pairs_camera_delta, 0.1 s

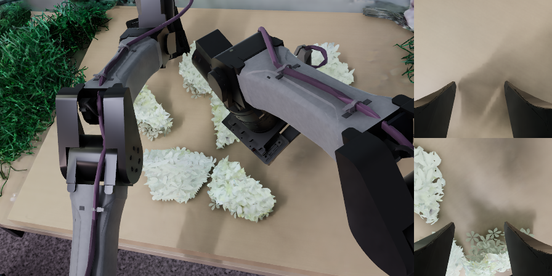R 92 13 722, 37 24 90, 63 64 -43, 61. L -103 -202 952, -15 -30 94, 95 -32 5, 60. Camera 692, -15 -53 -83

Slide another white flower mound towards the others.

R: position x=-1 y=-3 z=+7 rotation rx=+0.6 ry=-0.5 rz=+0.6 grip=-1 | L: position x=-5 y=-3 z=+5 rotation rx=+1.6 ry=+0.0 rz=+0.0 grip=-1
